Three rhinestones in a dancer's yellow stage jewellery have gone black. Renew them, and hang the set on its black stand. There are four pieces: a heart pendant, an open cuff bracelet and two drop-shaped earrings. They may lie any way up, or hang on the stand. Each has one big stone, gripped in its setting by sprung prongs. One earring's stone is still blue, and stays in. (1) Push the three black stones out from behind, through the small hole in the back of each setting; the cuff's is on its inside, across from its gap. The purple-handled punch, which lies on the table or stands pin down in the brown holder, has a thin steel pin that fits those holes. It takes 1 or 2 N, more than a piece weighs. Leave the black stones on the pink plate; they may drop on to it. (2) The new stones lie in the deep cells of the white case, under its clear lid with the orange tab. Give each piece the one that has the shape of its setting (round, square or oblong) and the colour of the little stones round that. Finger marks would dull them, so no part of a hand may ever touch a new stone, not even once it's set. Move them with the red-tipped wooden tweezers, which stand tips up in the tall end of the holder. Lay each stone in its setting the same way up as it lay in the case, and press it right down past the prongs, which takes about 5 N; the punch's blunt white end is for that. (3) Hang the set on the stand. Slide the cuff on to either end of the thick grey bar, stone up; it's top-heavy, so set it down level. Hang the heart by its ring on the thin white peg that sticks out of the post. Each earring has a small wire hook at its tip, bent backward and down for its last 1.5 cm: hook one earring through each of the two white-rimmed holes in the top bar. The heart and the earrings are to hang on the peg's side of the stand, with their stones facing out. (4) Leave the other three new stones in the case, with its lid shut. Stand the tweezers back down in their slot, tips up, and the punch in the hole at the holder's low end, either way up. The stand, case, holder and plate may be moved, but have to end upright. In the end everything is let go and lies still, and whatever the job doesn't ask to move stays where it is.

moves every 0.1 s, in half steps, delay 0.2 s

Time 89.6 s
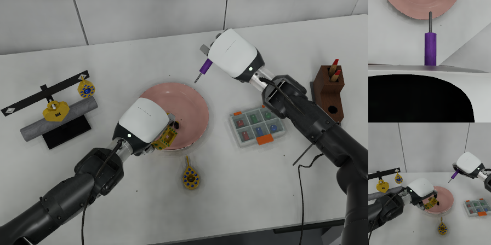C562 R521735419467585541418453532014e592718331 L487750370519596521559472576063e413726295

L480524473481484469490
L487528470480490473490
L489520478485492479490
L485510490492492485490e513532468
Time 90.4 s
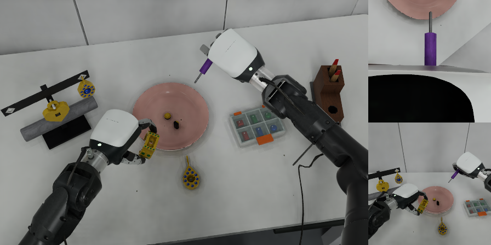C562 R521735419467585541418453532014e592717331 L479753365544589510536472589063e415738282

Re504492503 L493508493495496491490
Re504492503 L497504495e514516490
Le513514494
L505500497
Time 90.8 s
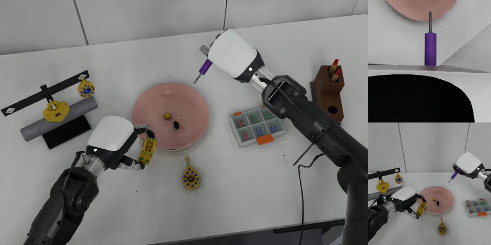C562 R521735419467585541418453532014e592717331 L477755364549587508532474591063e416740279

L507502495
L502502498
hold
hold
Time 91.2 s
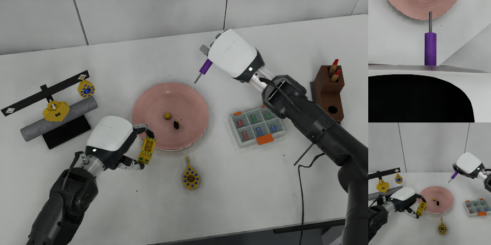C562 R521735419467585541418453532014e593717332 L478755364549587507532474591063e417741278

hold
L489506490492494489490
L474514484484488475490
L466528483484486475490
L466540483485486479490
L480544487490492488490e515524466
L489546492495496495490e520520477
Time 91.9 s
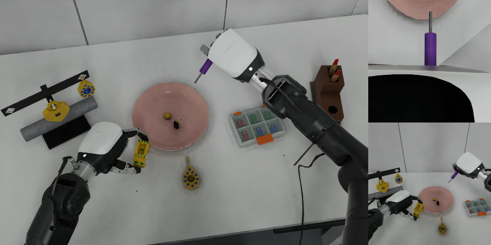C562 R521735419467585541418453532014e593717332 L473758361562578503521479595063e417744273

L503538494
L505528497
L502520498
L502516498
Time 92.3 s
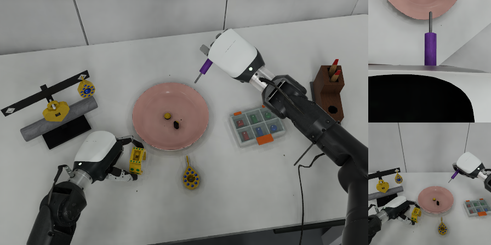C562 R521735419467585541418453532014e593717332 L471765360564577503519480596063e419747269

L502508500500500500514
L502504500500500500510
hold
hold
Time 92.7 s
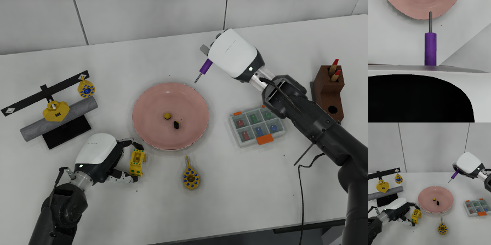C562 R521735419467585541418453532014e593717332 L471767360564577503519481596064e420747269

hold
hold
L502498500502500500525
L500498500502500500525
L500500498500502500513
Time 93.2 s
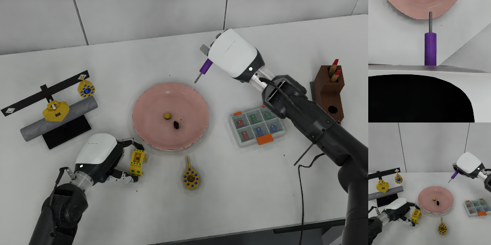C562 R521735419467585541418453532014e593717332 L471767360564577503519480596074e420747269

L500500498500500500505
hold
hold
hold
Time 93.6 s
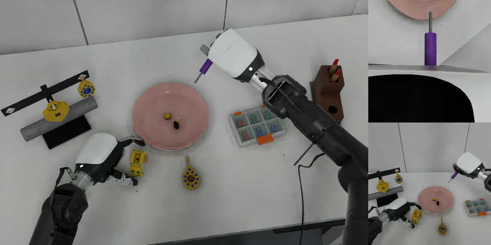C562 R521735419467585541418453532014e593717332 L472767360564577503519480596085e419747269

L479496503
L461490506
L452484507503500505500
L444482509507498509500
L450478508518500515500
L454476511525498520500
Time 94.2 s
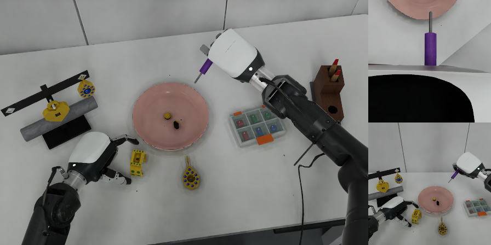C562 R521735419467585541418453532014e593717332 L466764361563577505519478596085e417745268

L456474511529498523500
L460476508531498523500
L460476508531498523500
L461480506531500523500
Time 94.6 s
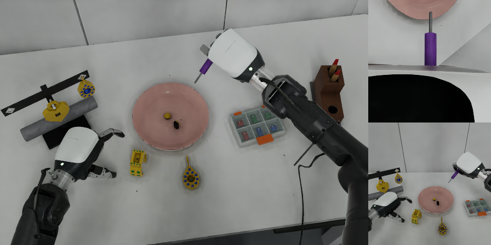C562 R521735419467585541418453532014e593717332 L457759364550583523522462590085e413743266

L460480508531500523500
L460482510531498523500
L458484510529498523500e471478491
L460486510529500523500e468472495
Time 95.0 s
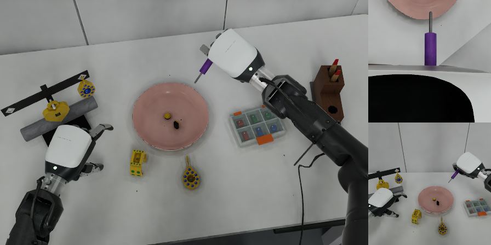C562 R521735419467585541418453532014e593717332 L451754367536583543530446579085e410741263

L453488513528500527500
L451482517530498525500
L455482517530498525496
L459484518529500523500
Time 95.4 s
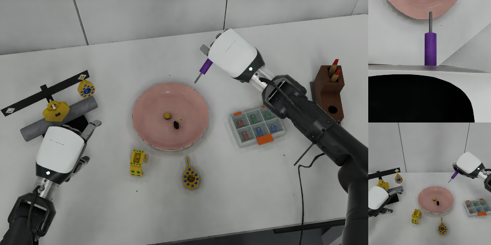C562 R521735419467585541418453532014e593717332 L443751369523576562539435565085e407739263

L456482519529500523500e481478515
L456482519531500523500e481476519
L456482521529498523500
L460482520524498518500
